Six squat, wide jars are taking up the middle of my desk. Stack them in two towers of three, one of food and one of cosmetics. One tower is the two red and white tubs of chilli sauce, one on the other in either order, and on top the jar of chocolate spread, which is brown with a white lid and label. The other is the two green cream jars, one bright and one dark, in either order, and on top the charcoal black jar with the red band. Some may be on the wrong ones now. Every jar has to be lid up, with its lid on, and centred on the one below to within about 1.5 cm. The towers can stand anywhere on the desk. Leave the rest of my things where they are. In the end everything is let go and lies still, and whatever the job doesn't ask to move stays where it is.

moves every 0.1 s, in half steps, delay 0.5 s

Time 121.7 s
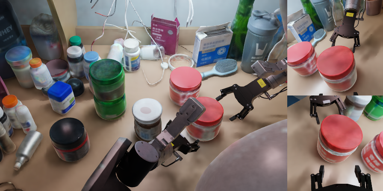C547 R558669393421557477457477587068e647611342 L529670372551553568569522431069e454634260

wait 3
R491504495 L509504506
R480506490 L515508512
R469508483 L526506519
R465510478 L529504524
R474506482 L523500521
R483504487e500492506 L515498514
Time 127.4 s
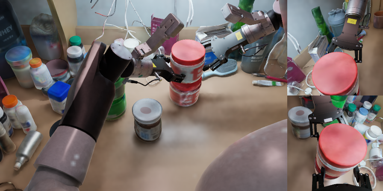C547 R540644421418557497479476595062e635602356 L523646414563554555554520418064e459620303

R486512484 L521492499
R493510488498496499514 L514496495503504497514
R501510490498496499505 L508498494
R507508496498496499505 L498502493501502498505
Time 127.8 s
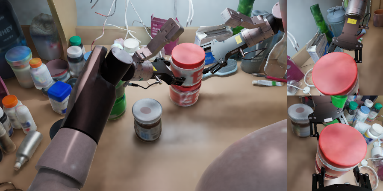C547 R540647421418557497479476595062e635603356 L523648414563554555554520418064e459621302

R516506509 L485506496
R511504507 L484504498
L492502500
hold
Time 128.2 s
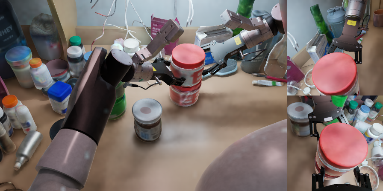C547 R540648421418557496479476595065e635602356 L523649414564553555553521418066e459621302

hold
R513500499 L489496489
R528498497499498504500 L477494479502500499500
R548498476503496511500 L471482453507498496500
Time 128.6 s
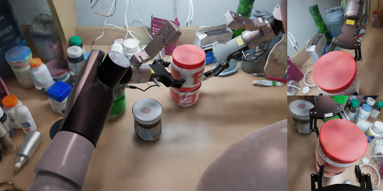C547 R542649422418557495478476595068e635602356 L522649413565553555553521418069e458621301

R560498456505496518500 L471468430510498492500
R546510423506494524500 L463468407513496491500
R522522402507492527500 L455470397517494490500
R490542394504490524500 L438492392515496490500
R467552402502492521500 L423510396513498491500
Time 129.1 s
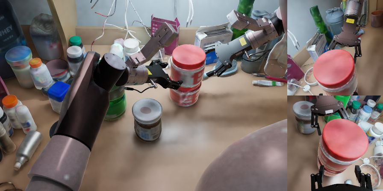C547 R545648420416555494476475594068e637602355 L520648409565551556553522418069e456622296

R437560410502492517500 L407536408509496496500e476484373
R419566416498492514500 L407552417507496498500e486480391
R400556433495494509500 L419572439504498499500
R393552452495498505500 L430588458504498501500
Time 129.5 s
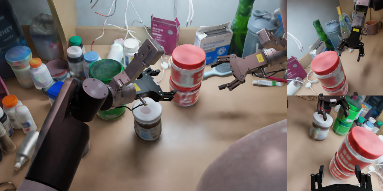C547 R550649405408538492477464591068e649604345 L512640391568539562557526422069e447625275

R396534478494500500500 L459590485
R403526492493500496500e431546510 L480592505499498504500
R430508506497500497500e446532508 L503564513
R452498508496500499500 L506538516
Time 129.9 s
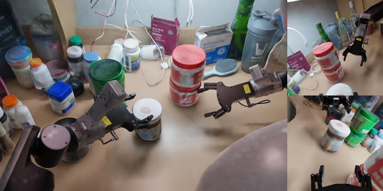C547 R537660389405528488477460589068e647611341 L495646374568530566559531425069e442623253

R481500509 L505516512
R493498504 L503504505
hold
hold
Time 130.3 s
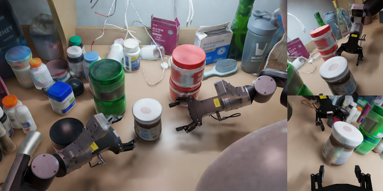C547 R517668384405528487476464590068e635620344 L487664371567531567559533426069e444624250

hold
hold
hold
hold
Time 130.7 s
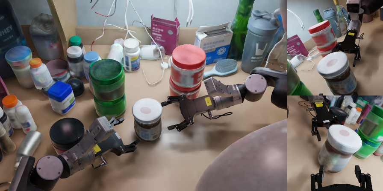C547 R513667385405529486476465591068e631622345 L488668373567531567559533426069e446627252

R490502497 L511504507
R481506495 L519508513
R469506492 L526506519
R463506490 L529506522
R472502490 L524502519
R481500493 L516500511
R489502495 L509500506
R491500494 L510500503
R493500494 L508500502
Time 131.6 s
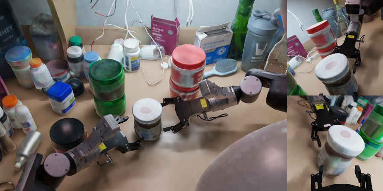C547 R509669384405529486476465591068e629623345 L492669376567531567559533426069e448628255

R492500492 L510500501
R491500489500500500493 L513498499500502500493
R491498487500500500493 L515498500500502500493
R490498483499498502487 L517498498500504500487
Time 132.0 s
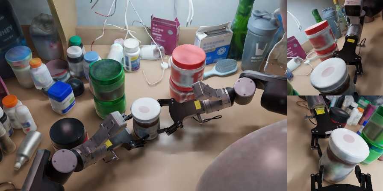C547 R505669383405529486476465591068e626624345 L495669378567531568559533426069e449630257

R491496481499496502487 L519496497500504500487
R489486480498496501488 L522488496499504498487
R489476480 L522478496
R487452480 L521452498
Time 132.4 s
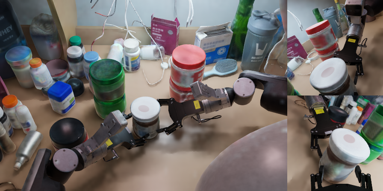C547 R505669384405530488478465591069e626624345 L495669379566531568560534427070e449630257

R485430479501496504491 L523432500502506499489
R485402486502496507492 L525406507505506497490
R486388490502496507492 L526390509505506497491
R486380496502496507492e513486506 L528382518505508497491e496496522
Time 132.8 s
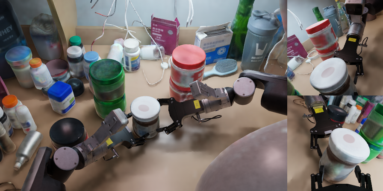C547 R505669384405531489478466591067e627624345 L495669379566533568560533427069e449629257

R490378499500496506490e507488506 L532382521505510497490e499500535
R496382507500498508490 L536384528505510495490
R496384514502500509490 L538386535505512495490
R503388519502500507490 L545390541505514495490
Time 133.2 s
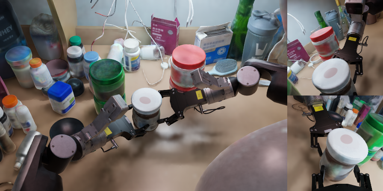C547 R506658386406532490479466592064e631620346 L495657380565534568559532426066e446627258

R509392521503502505490 L551394543505514495490
R518402517503504505504 L560404537505516495490
R525412513503504505500 L568414533504520495490
R540438519503504505500 L583438537503520497490
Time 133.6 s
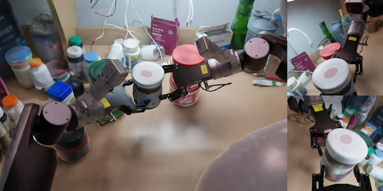C547 R507638391405532493482467593063e634616348 L496637386567534566557533425066e445625265

R551458526503504505500 L596458545503518497490
R557480536501502504500e518496488 L602480552501516496490
R557490542501500504500e508500494 L600490558501514496490
R547500540 L591498554502514499490
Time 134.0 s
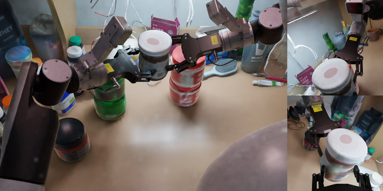C547 R513620400405531499488466593062e637610350 L501620395571533562553533422066e445622280

R537502533499498504500 L583502545502512499490
R519504515 L563502527501510496490e545498539
R504504501501496504500 L550502514503508497490e535504524
R491498489501494504500 L537496500503506497490
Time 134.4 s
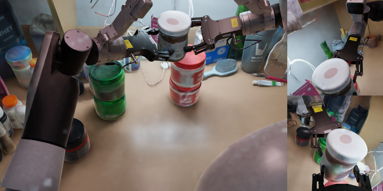C547 R526614411405531506495465594062e642607349 L514614407575533557548533418065e451619296

R486494484501494504500 L531490494501506496490
R482490481501494504500 L527488491501506496490
R482490481501494504500 L527488491501506496490
R482490481501492504500 L527488491501506496490
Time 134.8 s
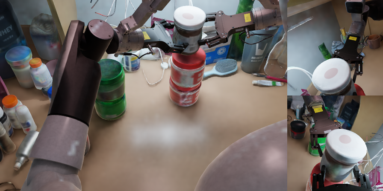C547 R536617420405531508497466594061e642606349 L524617417577533555545533417065e459617306

R482490481501492504500 L527488491501506496490
R481490480501494504500 L527488491503506497490
R481490480501494504500 L525488490503506497490
R481490480501494504500 L525488490503506497490
R481490478501494502500 L525488490501506496490
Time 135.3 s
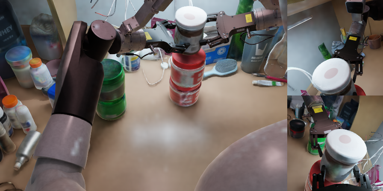C547 R537618421405531509497466594061e642607349 L525618417577533555545533417065e460617307

R481490478501494502500 L525488490501506496490
R481490478501494504500 L525486490503506497490
R481490478501492504500 L525486490503506497490
R481490480501492504500 L525486490503506497490
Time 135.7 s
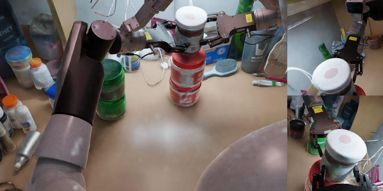C547 R537618421405531509497466594061e642607349 L525618417577533555545533417065e460617307

R481490480501492504500 L525486490503506497490
R481490478501494504500 L525488490501506496490
R481490478501494504500 L525488490501506498490
R481490478501494504500 L525488490501506498490
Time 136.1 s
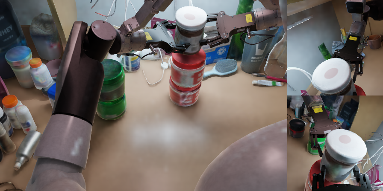C547 R537618421405531509498466594061e643606349 L525618417577533555545533417065e460618307

R481490480501494504500 L525486490503506497490
R481490478501494502500 L527486491503506497490
R481490478501492502500 L527486491503506497490
R481490478501492504500 L527486491503506497490
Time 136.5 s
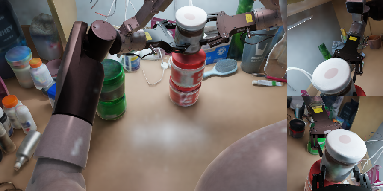C547 R537618421405531509497466594061e642607349 L525618417577533555545533417065e460618307

R481490478501492504500 L525486490503508497490
R481492478499494504500 L525488490503506497490
R481492480499494504500 L525488490501506496490
R481492480501494504500 L525488490501506496490
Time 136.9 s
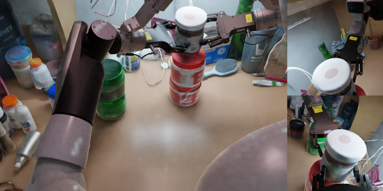C547 R537618421405531509498466594061e643607349 L525618417577533555545533417065e460617307

R481490478501494504500 L525486490503506497490
R481490478501492504500 L525486490503506497490
R481490480501492504500 L525486490501506496490
R481490480501494504500 L525486490503506497490
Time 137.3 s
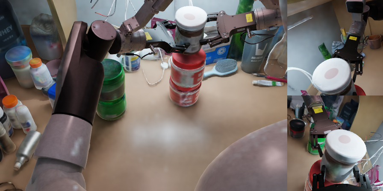C547 R537618421405531509498466594061e643606349 L525618417577533555545533417064e460617307

R479490480501494504500 L525486490502506499490
R479490478501494502500 L525486490502506499490
R484496475501494502500 L529490485503506497490
R488500470501492504500 L532496480501508496490
R489504466499492504500 L535500476501508496490
R489504466501494504500 L535498476503506497490
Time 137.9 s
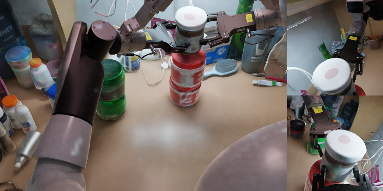C547 R537618421405530509498466594060e643607349 L525618418577533555545533417064e460618306

R486504469501494502500 L532498480502506499490
R482504474499492502500 L529498485502508499490
R482502476501492504500 L526496486503508497490
R480504476501492504500 L526498486501508496490
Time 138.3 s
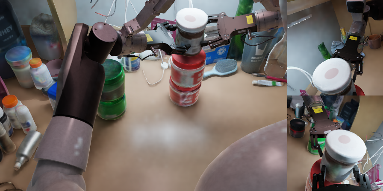C547 R538619420405531509498466594060e643607348 L525619417577533555545533417064e461618306

R486504482499494504514 L518498488501506496514
R495506486499494502505 L509500490501506498500
R504508493498494501506 L498504491501506498505
R515510506 L484506498
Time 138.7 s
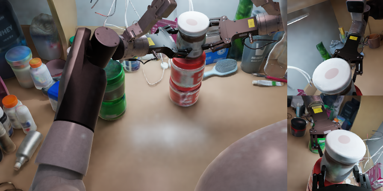C547 R538620419405531509498465594060e645607347 L526621415577533555545534417064e461620304

R511506507 L484504500
R503502503 L489500501
hold
hold
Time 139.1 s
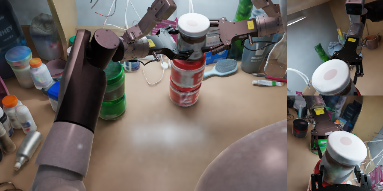C547 R538621417405529507496465594067e644607347 L527621414579531553543534416069e460620304

hold
hold
hold
hold
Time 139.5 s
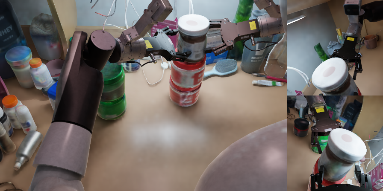C547 R540622418404529506495466594068e644607347 L525622414579531552542534416070e460620304

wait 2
R513500497 L487500494
R528500495498498499500 L476500489498500501500
R553506479485494496500 L452502477495498505500
R567510466475492493500 L434500468494498509500
R557516451468492489500 L411508455490496514500
R539520434462490488500 L401514446489494516500
R506522423468488489500 L394522438489494516500
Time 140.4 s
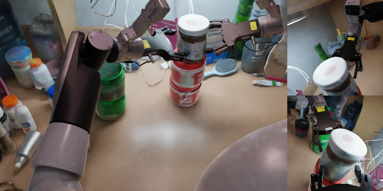C547 R541622417404529505494466594068e645607346 L523622413579531552542533416070e458619303

R483526425472488488500 L394530432490494514500
R459526423475490491500 L393536429492494512500
R445524429481492493500 L395540428492494512500e442468416
R430526429488492492500e490508508 L397544429492494512500e446462415
